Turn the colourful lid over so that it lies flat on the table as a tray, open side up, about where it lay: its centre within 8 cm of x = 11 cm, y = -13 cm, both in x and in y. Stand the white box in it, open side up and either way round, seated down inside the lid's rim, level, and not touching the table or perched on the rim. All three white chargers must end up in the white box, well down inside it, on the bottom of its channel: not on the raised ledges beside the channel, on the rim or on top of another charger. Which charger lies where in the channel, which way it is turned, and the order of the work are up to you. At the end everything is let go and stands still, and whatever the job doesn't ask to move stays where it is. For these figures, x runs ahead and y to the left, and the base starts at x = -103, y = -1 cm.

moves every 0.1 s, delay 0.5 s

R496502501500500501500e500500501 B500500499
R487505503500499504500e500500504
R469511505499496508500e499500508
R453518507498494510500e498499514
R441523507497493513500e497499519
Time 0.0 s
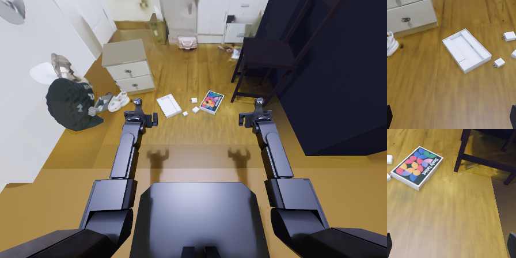C560 R575632350509554584599484500099e581608232 L437632350491552585599513503099e433608232

R430530503495492514500e495498523
R426536497493493514500e493498525
R423542489490493513500e492497527
R427547482487494510500e491496528
R435552474486495507500e490495529
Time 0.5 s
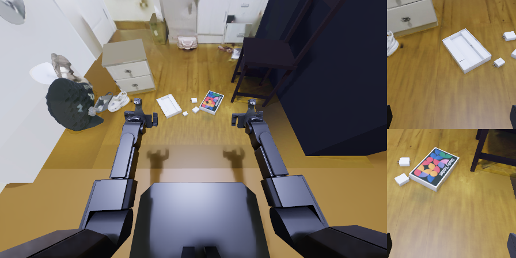C560 R562636351499555583600496504099e581608235 L437632349491553585599513503099e433608232

R445555468485496504500e489494529
R458558462484497500500e488494528
R472557461484499496500e487493527
R487554461485499492500e487493525
R499549464487500489500e488493524
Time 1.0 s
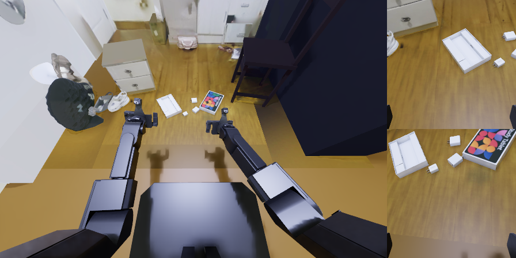C560 R528654347477564574597522512099e578606247 L437632349491553585599513503099e433608232

R511544467489501488500e488493521
R518537473492501487500e489493519
R522529479494501487500e490494516
R521522485495500489500e491495513
R516514492497501492500e493496510
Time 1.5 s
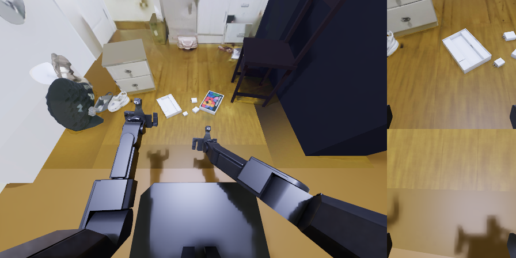C560 R512681328478581554597523506099e573603260 L437632349491553585599513503099e433608232

R511507497499501494500e495497507
R503502501e497499504
R498500502
R497499502
R498499502
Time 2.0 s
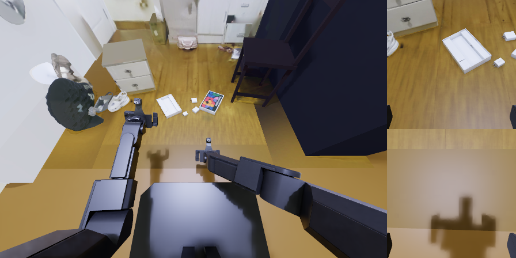C560 R521697315496590543600504501099e569600267 L437632349491553585599513503099e433608232

R498499502
R498499503
R499499502
hold
hold
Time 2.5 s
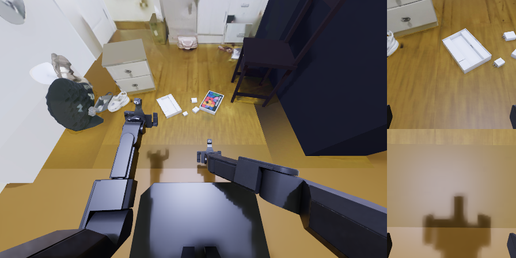C560 R523698314500590543600500501099e568600268 L437632349491553585599513503099e433608232

R501501500500500500460 L502505500498500500500
R500501500500500500460 L504510500496500500500
R501501500499500500460 L509520501491500499500
R501501500499500500460 L514529502486500499500
R501500501500500500460 L520533505484500498500
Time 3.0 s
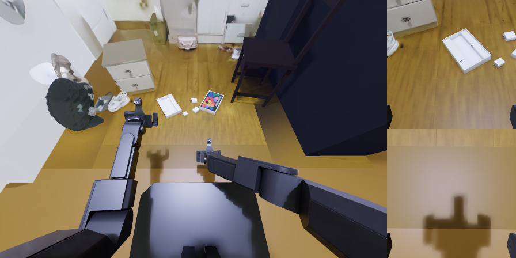C560 R523698315500590543600500501099e567600268 L437632349491553585599513503099e433608232

R501500500500500500466 L523536505484500497500
R501501499500500500485 L518527503489500498500
L517529502488500498500
L519534501484500498500
L518526504488500498500
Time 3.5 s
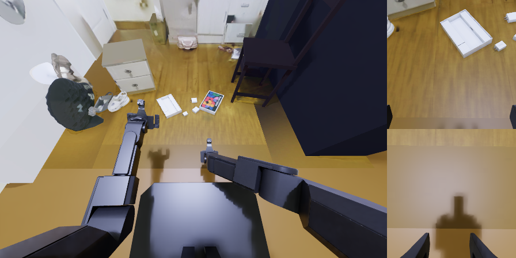C560 R523698315500590543600500501024e567600268 L439640349490564576599513502099e434608235

L519526504488500498500
L519533500484500499500
L517528501487500499500
L520528502488500498500
L519534500484500498500
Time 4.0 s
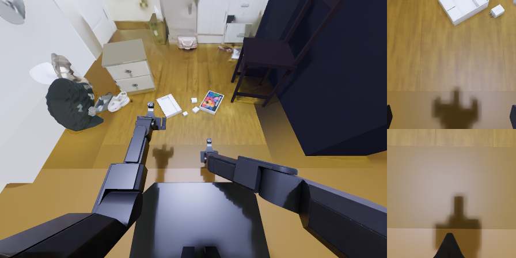C560 R523698315500590543600500500000e567599268 L445653350491580559599511501099e438607244

L517528499487501499500
L519527500487501499500
L519534498484500498500
L518530498486500498500
L519527498485500498500
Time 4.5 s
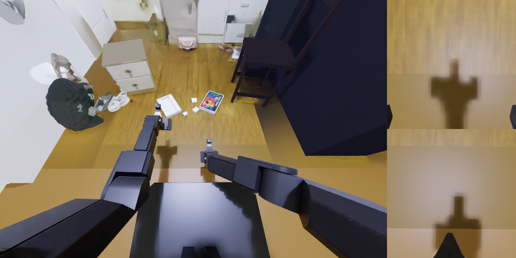C560 R523698315500590543600500500000e567599268 L450666350492591540600509501099e442605256

R499484499 L519518495483500498500
R499487500 L516514491485500498500
R495495503501498503500 L512510494492500499500e506496517
R501505502e506511501 L507513488494500499500e503518494
R502509504e506514501 L506526490e503516499
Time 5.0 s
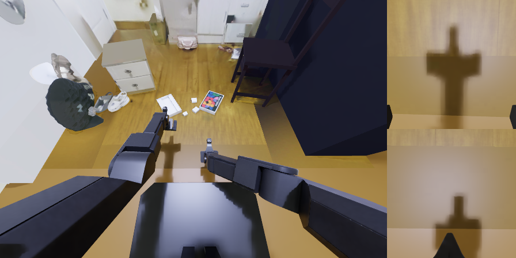C560 R523698315500590543600500500000e567599268 L456677352493598521600507499099e446597273

R504515504e500513501 L504523494e503505509
R505511504e504512501 L502512499496501501500e503503512
R506509503 L506507503
R504489504 L513502500494500498500
R503487505 L513504496493500498500e507496514
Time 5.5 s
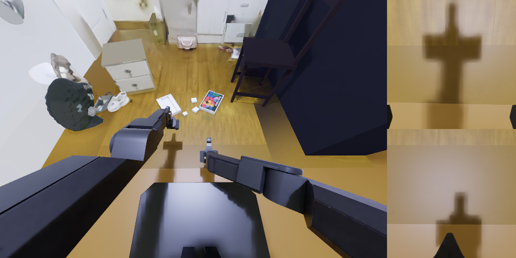C560 R521694314499591541600501500000e570599268 L459681352495600509600505500099e449587286

R499490509503498502500 L512503502497500499500e506497513
R498499508503499500500 L508505502
R501504505 L507510498
R503507504 L507512496
R503508504 L507511497
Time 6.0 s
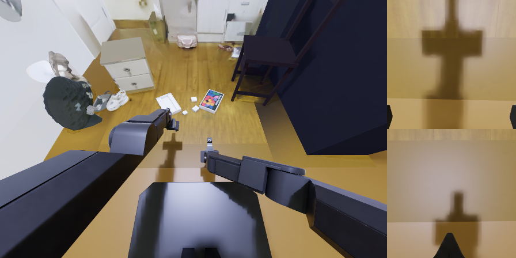C560 R525690316500592540600500499000e574599271 L461680352495600502600505500099e451583292

R503508504 L506511499
R503508504 L503511500
R503489504 L506503499495500499500
R503486504 L506501500494499499500
R499489509503498502500 L506500507
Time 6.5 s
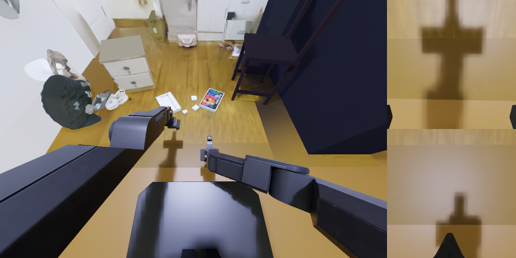C560 R521685315499591542600501500000e574596270 L460676351495600501600505500099e449578292

R498499508 L503503507500500499500
R501505505 L501508501
R504507505 L500510500
R505508505 L500510501e500516497
R506508505 L500510502e500516497
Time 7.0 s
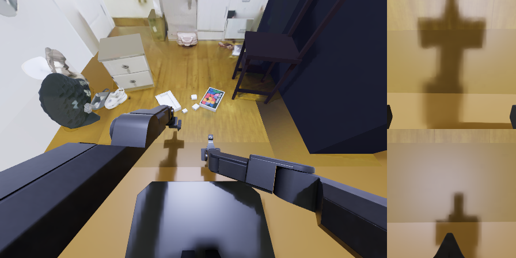C560 R520679310500591541600500500000e576594266 L461673346495600495600505500099e449576289

R505509505 L500510504
R505503505 L500508502499500500500
R505503505 L500509501
R503484507 L505501502496500500500
R503485507 L506499503496500500500
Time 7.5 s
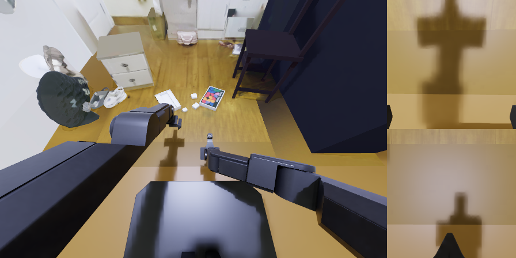C560 R520679313499591542600502499000e576595269 L462673350496600493600504499099e449577294

R499489509503498501500 L506498509
R499501506 L502504506500500500500
R502505504 L499509500
R502506506 L499511501
R504508507 L499511502
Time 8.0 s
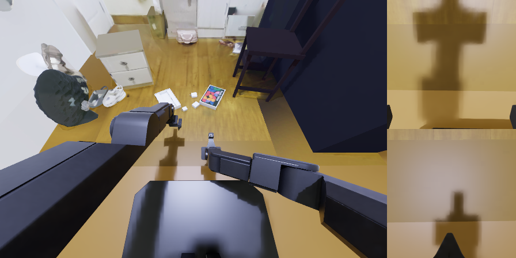C559 R525674316500591540600500501000e582594274 L466671350497599488600503501099e453576295

R504509506 L499511502e499515498
R505509506 L499511502e499515498
R504489506 L504501503497499499500
R505487506 L504500503496499499500
R500492510504498502500 L503502508
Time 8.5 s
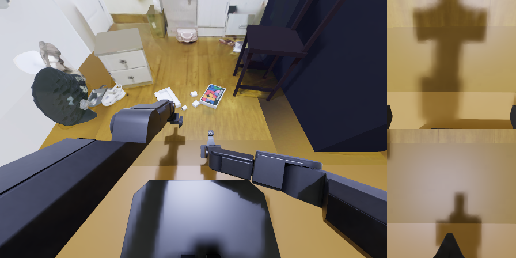C560 R524674313499591541600501500000e584596271 L468672350497599487600503499099e454578295

R500506506 L503508505
R503512502 L502514499
R505512502 L502515498
R505513503 L502516498e501517497
R505510502 L506505497496500499500e503511502
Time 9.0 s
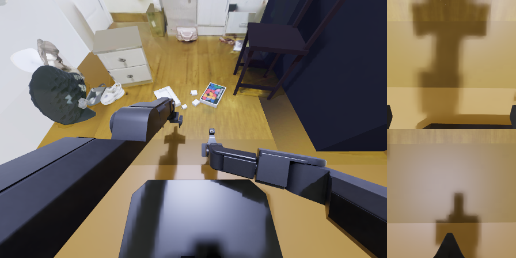C560 R520667315500591541600500500000e581592275 L463667351497598482600503500099e449575297

R505507502 L506505499497500500500
R505504502 L504507504
R504502503 L502508505
R503501505 L500508505
R503499506 L500510505
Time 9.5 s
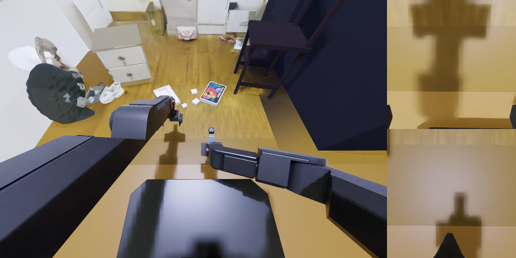C560 R522665315499591542600501500000e584591274 L466665351497598481600503500099e452573297

R504499506 L503500505498500499500
R502500504 L502500505
R502502502 L501503508
R501501503 L501510503
R502501504 L501514499
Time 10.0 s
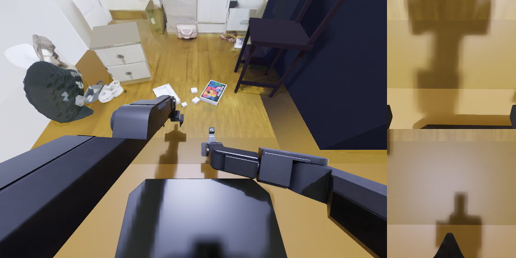C560 R524664313499591541600501501000e587592273 L470666348498598478600502501099e455574296

R502501504 L503506499497500500500
R502501503 L503506499
R502502502 L503508503
R501502501 L502511503e501514499
R500502500 L503506501498500500500e501512501
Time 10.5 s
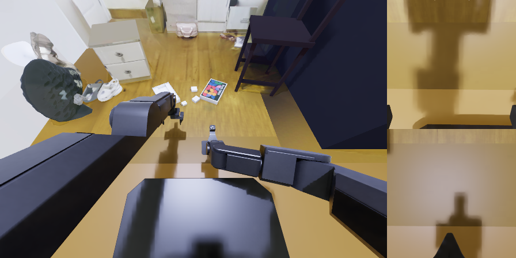C561 R516661313499591542600501499000e579591274 L462664350498597477600502499099e447574298

R500502500e502511501 L503507501
R501503501e502512500 L502508505
R500504498 L501508506
R500504498 L502502505500500500500
L502503504
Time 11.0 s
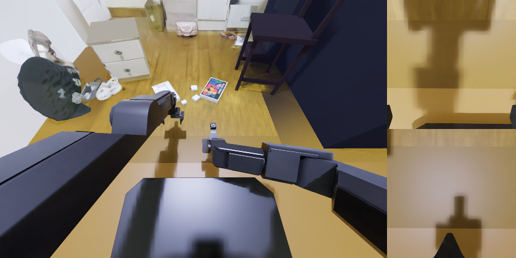C560 R526655315499590543600501501000e590588277 L472660350498596473600502500099e457571299

R501500502 L502505505
R500498503 L502503503499500500500
L502505502
L501505504
L501505502
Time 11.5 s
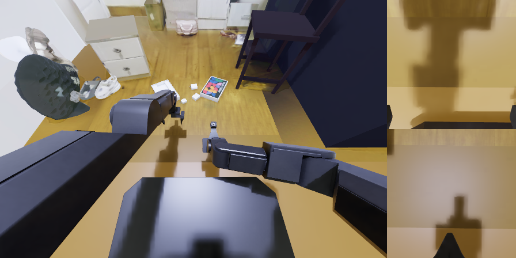C560 R522651316499590543600501500000e587586278 L469657352498596471600502499099e453570301

L501506500
L502503500498500499500
L502505500
Re501511499 L502503502499500500500
Re501512498 L502507501
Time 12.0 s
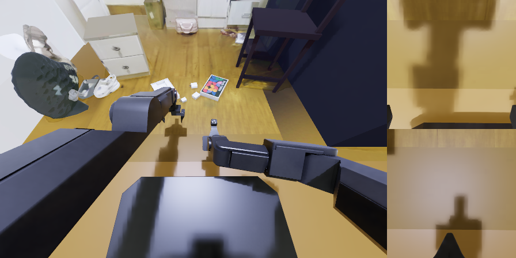C560 R521648319499590543600501501000e586585283 L468656355499595470600502500099e453569304

R501504496 L502508500e501512498
R500504494 L502505499498500499500e501513497
R501504496 L501506501
R501501498 L501508502
L499508502
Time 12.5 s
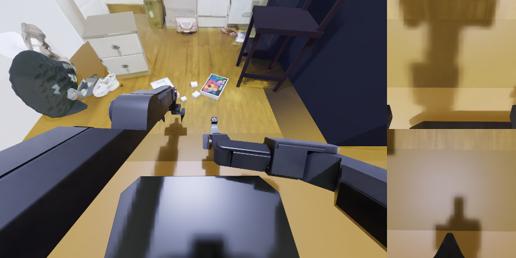C560 R522647320499590544600500501000e587586284 L470656355499595468600501500099e453570304

R499499502 L499507501
R500498503 L499505500
R500498502 L499504500
R500498502 L499503500
L499503500
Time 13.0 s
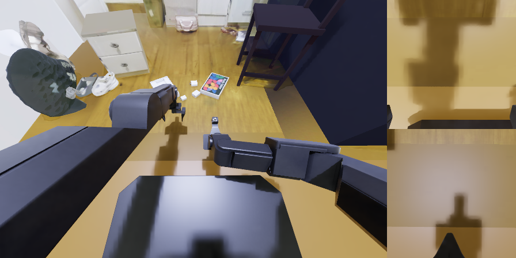C560 R523643316499591542600501501000e589584282 L471652353500594466600501501099e455568303

L499503500
L499502500
hold
hold
hold
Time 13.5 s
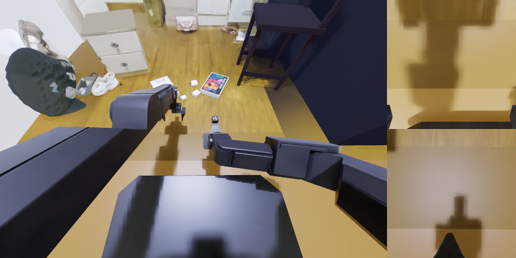C560 R523642317499590543600501501000e589583283 L472652353500594466600501501099e455568303

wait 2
B505499500
B510499500
B514498500
B518498500
B520497500
B520497500
B520497500
B520497500
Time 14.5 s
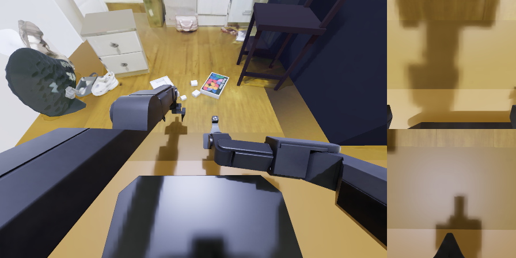C560 R523642317499590543600501501000e589583283 L472653353500594466600501501099e455569303

B520497500
B520497500
B520497500
B520497500
B520497500
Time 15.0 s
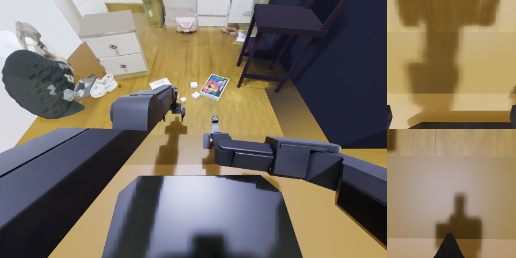C560 R522641314499590543600501501000e588582280 L470652350500594466600501501099e454568299

B520497500
B520497500
B520497500
B520497500
B520497500
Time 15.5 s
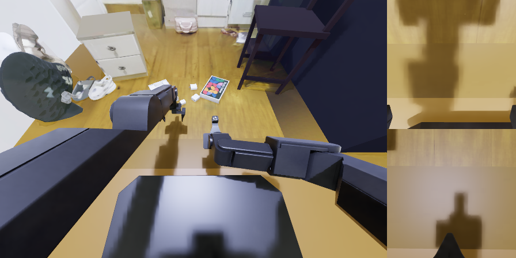C560 R523639317499590543600501500000e589580282 L471650353499594466600501500099e455566303

B520497499
B520497500
B520497500
B520497500
B520497500
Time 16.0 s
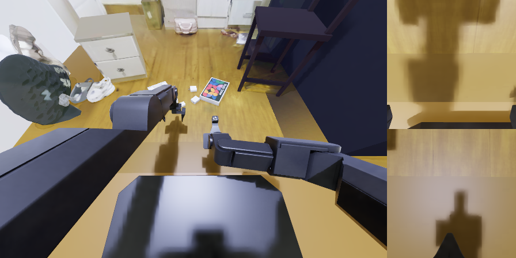C560 R526640313499590543600501500000e592582279 L475651349500594466600501500099e458567299

B520497500
B520497500
B520497500
B520497500
B520497500
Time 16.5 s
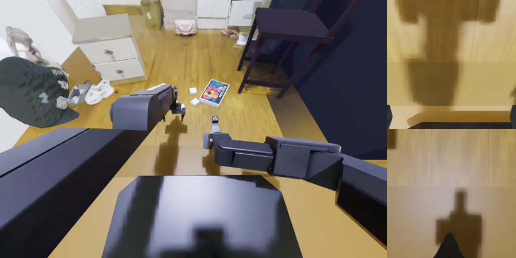C560 R522644311499590543600501501000e588586277 L470655346500594466600501501099e454571296

B520496500
B520496500
B520497500
B520497500
B520497500
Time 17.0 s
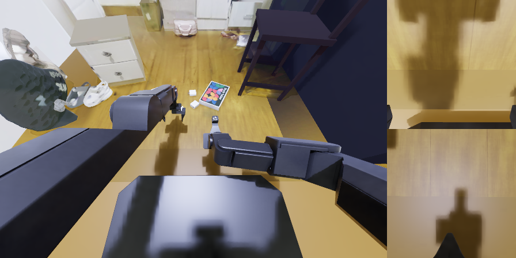C560 R522639314499590543600501500000e588580279 L471649350500594466600501500099e454565299

B520497500
B520497500
B520497500
B520497500
B520497500
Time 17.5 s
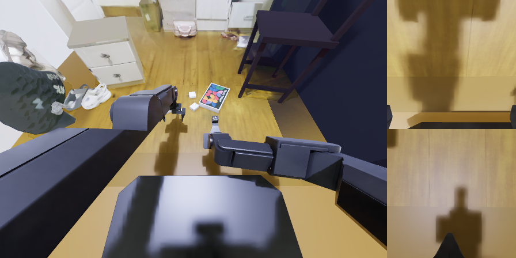C560 R523639319499590543600501501000e589580284 L471650354500594466600501501099e454566304

B520497500
B520497500
B520497500
B520497500
B520497500
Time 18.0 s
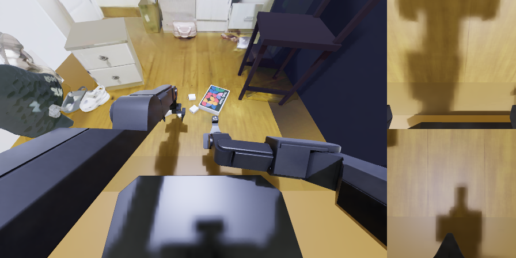C560 R520640317499590543600501501000e586582283 L469651352500594466600501501099e452567302

B520497500
B520497500
B520497500
B520497500
B520497500
